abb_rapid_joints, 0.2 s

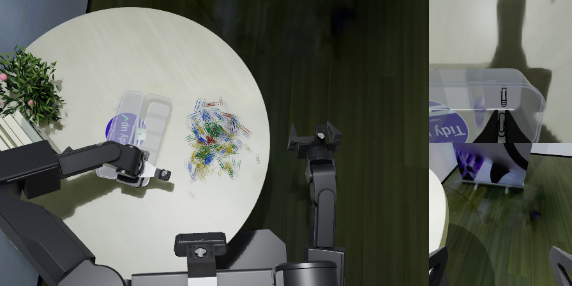R joints 5 15 -9 -103 -16 7 34, 439 -314 94, 92 2 -39, 2 -100 1, 99. L joints 74 -44 -110 104 49 -35 -58, 328 190 63, 0 0 -100, -95 30 0, 6. Camera 66 -24 1409, 25 -1 -97, -4 -100 0
T_ROB_R: MoveAbsJ [4.7,14.9,-9.5,-103.4,-16.5,6.7,33.6], vmax, fine, tool0;
T_ROB_R: g_MoveTo 99.5;
T_ROB_L: MoveAbsJ [74.0,-43.6,-109.5,104.0,48.8,-35.5,-57.5], vmax, fine, tool0;
T_ROB_L: g_MoveTo 6.2;

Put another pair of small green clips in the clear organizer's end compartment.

T_ROB_R: g_MoveTo 99.3;
T_ROB_L: MoveAbsJ [71.5,-43.0,-108.8,101.8,47.3,-35.3,-56.3], vmax, fine, tool0;
T_ROB_L: g_MoveTo 2.4;
